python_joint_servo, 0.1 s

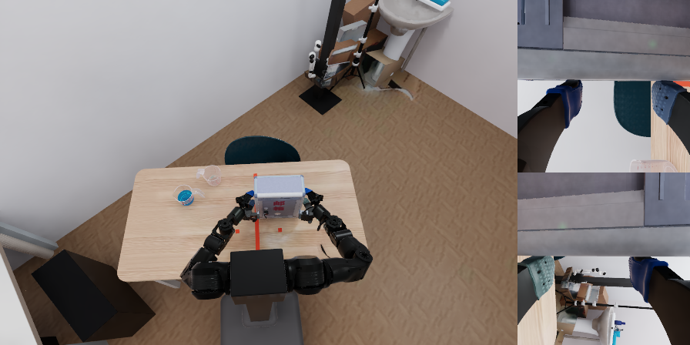R joints 25 65 -53 75 -21 -23 26, 360 -220 198, 88 44 -19, 21 1 98, 64. L joints -18 -23 38 85 57 -3 -6, 366 14 194, 79 -58 -19, -22 2 -98, 60. Camera -115 -17 1320, 47 0 -88, -5 -100 -2
right.servo_j([0.436, 1.131, -0.929, 1.312, -0.366, -0.406, 0.447])
right.gripper.move(0.064)
left.servo_j([-0.306, -0.405, 0.662, 1.488, 0.997, -0.047, -0.101])
left.gripper.move(0.060)

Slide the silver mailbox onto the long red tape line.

right.servo_j([0.493, 1.047, -0.951, 1.341, -0.426, -0.347, 0.421])
right.gripper.move(0.063)
left.servo_j([-0.335, -0.444, 0.635, 1.448, 0.959, -0.025, -0.182])
